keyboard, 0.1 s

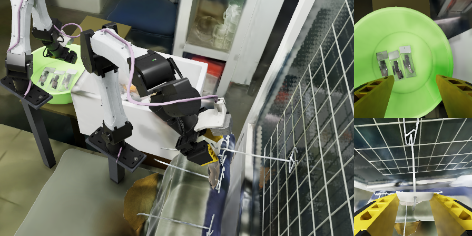R 165 619 438, 78 58 -23, -27 -2 -96, 55. L -420 1083 1237, 17 90 40, 95 -5 -30, 78. Camera 1300, 9 76 64, 99 -12 0

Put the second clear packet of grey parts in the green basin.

R> a8 w7 i1 q1 x6 L> d4 r13 s4 e2
